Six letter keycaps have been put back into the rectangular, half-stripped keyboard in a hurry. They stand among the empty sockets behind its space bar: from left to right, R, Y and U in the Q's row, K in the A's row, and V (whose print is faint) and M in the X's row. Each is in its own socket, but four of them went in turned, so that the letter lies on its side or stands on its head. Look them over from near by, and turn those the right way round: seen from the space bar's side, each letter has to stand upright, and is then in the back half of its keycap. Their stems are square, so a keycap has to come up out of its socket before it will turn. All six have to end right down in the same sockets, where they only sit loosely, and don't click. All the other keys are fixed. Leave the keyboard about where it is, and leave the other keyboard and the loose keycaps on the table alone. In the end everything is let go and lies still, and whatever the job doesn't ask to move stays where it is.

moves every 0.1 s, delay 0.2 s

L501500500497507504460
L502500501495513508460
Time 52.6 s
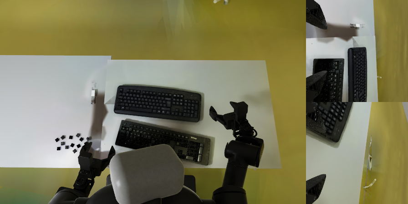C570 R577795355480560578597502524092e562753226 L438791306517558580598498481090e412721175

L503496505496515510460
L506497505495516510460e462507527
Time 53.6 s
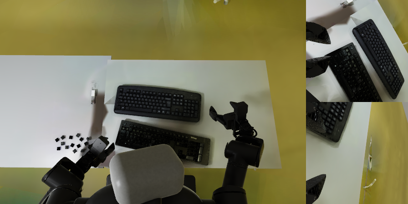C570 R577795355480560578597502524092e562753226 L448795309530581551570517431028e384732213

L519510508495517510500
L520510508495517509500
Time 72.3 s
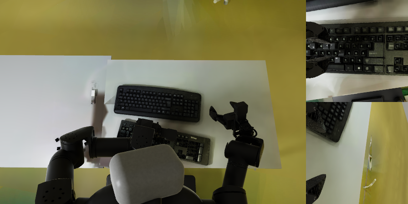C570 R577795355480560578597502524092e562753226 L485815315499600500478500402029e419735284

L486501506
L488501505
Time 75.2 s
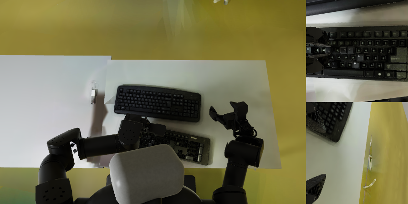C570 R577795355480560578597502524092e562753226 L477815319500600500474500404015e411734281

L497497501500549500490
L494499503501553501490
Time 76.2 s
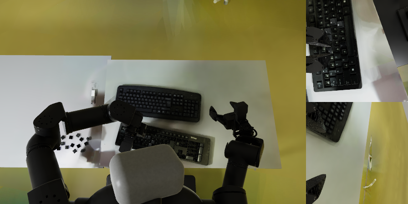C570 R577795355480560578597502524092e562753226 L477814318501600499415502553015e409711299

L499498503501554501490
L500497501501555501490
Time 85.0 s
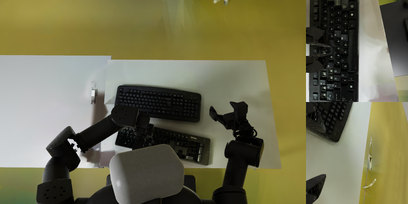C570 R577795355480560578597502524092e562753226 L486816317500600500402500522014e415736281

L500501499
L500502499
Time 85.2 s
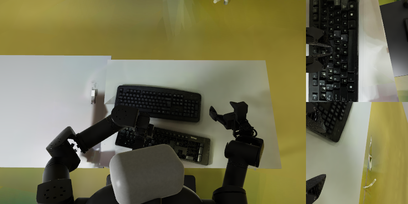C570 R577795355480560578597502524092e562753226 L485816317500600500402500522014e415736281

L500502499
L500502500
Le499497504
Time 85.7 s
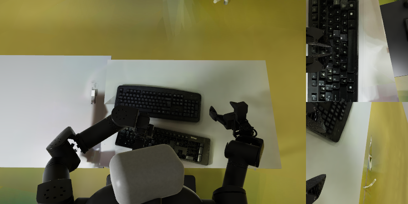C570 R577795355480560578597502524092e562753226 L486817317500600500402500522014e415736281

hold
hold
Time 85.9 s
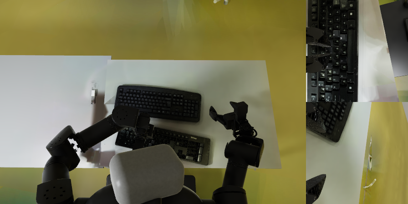C570 R577795355480560578597502524092e562753226 L486817317500600500402500522014e415736282

L500499500500500500514
L500500500500500500505
L500498500
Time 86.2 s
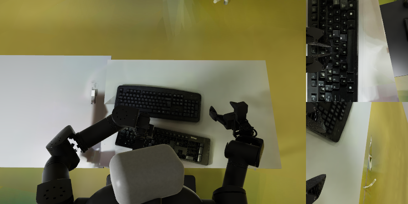C570 R577795355480560578597502524092e562753226 L486817317500600500402500522018e415736282

L500496500
L500488501500500500515
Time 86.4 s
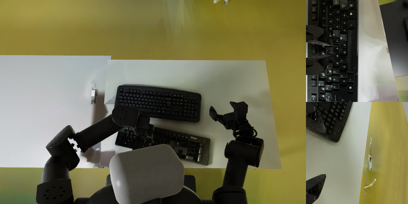C570 R577795355480560578597502524092e562753226 L486817317500600500402500522019e415735282

L500481502500499500516
L501473504501499500537
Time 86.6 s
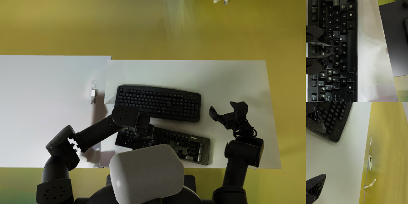C570 R577795355480560578597502524092e562753226 L486814317500600500402500522026e414735282

L501470504501500500530
L503470505500500500540e494485513
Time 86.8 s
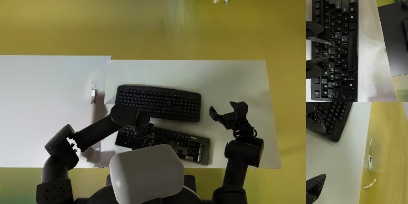C570 R577795355480560578597502524092e562753226 L486810317500600500402500521039e414734282

L502473506500500500527e494482516
L499481506502501501527
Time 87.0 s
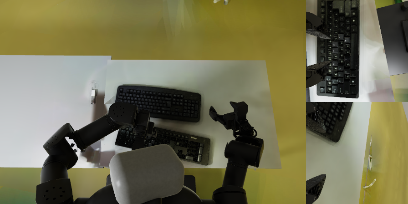C570 R577795355480560578597502524092e562753226 L487804317501600499402501521062e413732285

L500488503501501500516
L500495500500500500509
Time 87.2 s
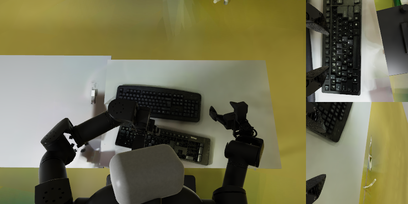C570 R577795355480560578597502524092e562753226 L486800319500600500402500521080e412730287

L499498502e498494505
Le498494504
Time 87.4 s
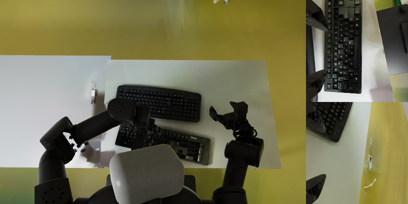C570 R577795355480560578597502524092e562753226 L487798319500600500402500521089e411729288

hold
hold
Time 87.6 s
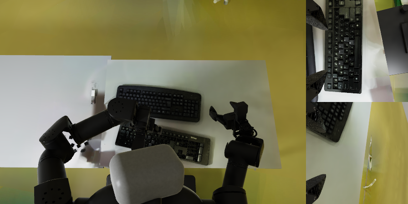C570 R577795355480560578597502524092e562753226 L487798319500600500402500521090e411728288

hold
hold
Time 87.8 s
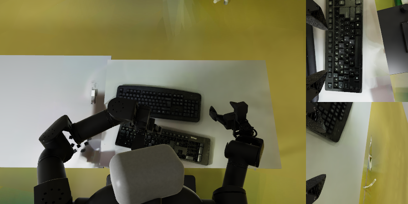C570 R577795355480560578597502524092e562753226 L487798319500600500402500521090e411728288

hold
hold
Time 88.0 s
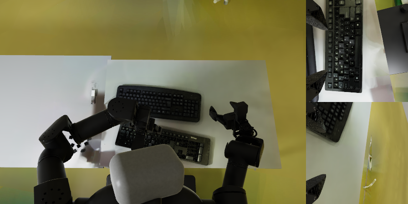C570 R577795355480560578597502524092e562753226 L487798319500600500402500521090e411728288

hold
hold
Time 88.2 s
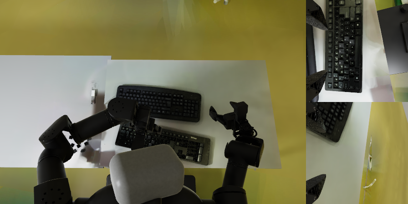C570 R577795355480560578597502524092e562753226 L487798319500600500402500521090e411728288

hold
hold
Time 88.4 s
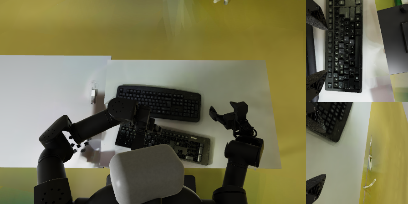C570 R577795355480560578597502524092e562753226 L487798319500600500402500521090e411728288

hold
hold
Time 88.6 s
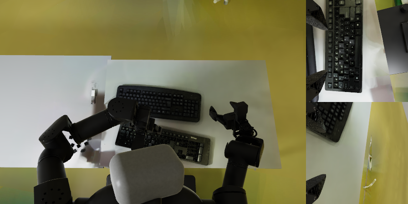C570 R577795355480560578597502524092e562753226 L487798319500600500402500521090e411728288

hold
hold
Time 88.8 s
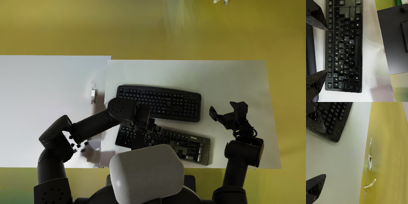C570 R577795355480560578597502524092e562753226 L487798319500600500402500521090e411728288

done
